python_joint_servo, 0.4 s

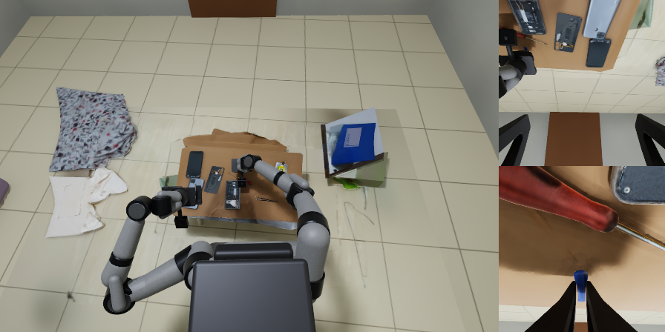R joints -47 0 -60 -56 -84 -29 -52, 555 51 23, 42 -1 -91, 1 100 -1, 9. L joints 50 78 113 -142 16 -66 -85, 281 247 327, 58 0 -81, -1 100 0, 89. Camera -118 -5 1226, 49 2 -87, -1 -100 -2
right.servo_j([-0.815, -0.001, -1.053, -0.972, -1.471, -0.509, -0.904])
right.gripper.move(0.009)
left.servo_j([0.881, 1.364, 1.970, -2.473, 0.279, -1.159, -1.488])
left.gripper.move(0.089)

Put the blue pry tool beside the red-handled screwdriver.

right.servo_j([-0.802, -0.042, -1.039, -0.921, -1.508, -0.514, -0.865])
right.gripper.move(0.005)
